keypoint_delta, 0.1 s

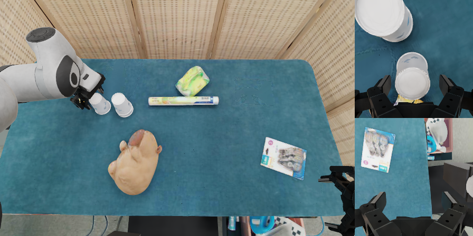R 341 463 -22, 0 100 1, -11 1 -99, 85. L -336 677 352, 0 100 -3, -44 -3 -90, 73. Camera 768, 0 93 37, 100 0 0

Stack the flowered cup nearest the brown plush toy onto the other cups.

R500500500 L501514503502502510497498502
